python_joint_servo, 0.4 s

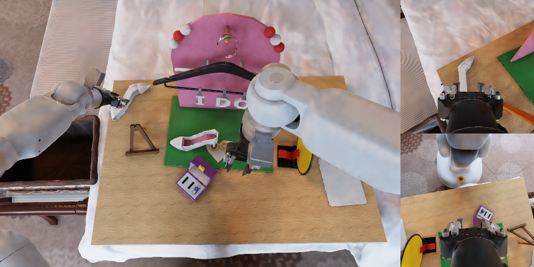R joints 72 67 -93 96 40 33 -72, 384 -18 376, -16 12 -98, 5 99 11, 39. L joints -51 -41 120 -69 -104 21 12, 674 415 173, 53 -13 -84, -36 -93 -8, 48. Camera 167 26 1077, 40 8 -91, 14 -99 -2
right.servo_j([1.259, 1.174, -1.616, 1.672, 0.698, 0.580, -1.259])
right.gripper.move(0.039)
left.servo_j([-0.889, -0.723, 2.088, -1.208, -1.820, 0.367, 0.209])
left.gripper.move(0.048)

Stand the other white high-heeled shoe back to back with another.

right.gripper.move(0.040)
left.servo_j([-0.836, -0.743, 2.069, -1.160, -1.852, 0.348, 0.194])
left.gripper.move(0.047)
